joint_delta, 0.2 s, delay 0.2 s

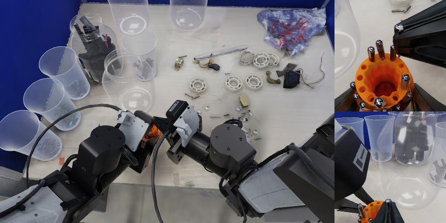R joints 40 102 13 79 -16 -2, 253 47 97, 54 82 -17, 83 -55 -1, 3. L joints -34 67 6 26 -4 -3, 244 77 42, 71 -40 -57, -49 -87 0, 53. Camera 51 4 564, 44 4 -90, 5 -100 -2

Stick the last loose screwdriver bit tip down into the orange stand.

R502532498510502498497 L500500500500500500489
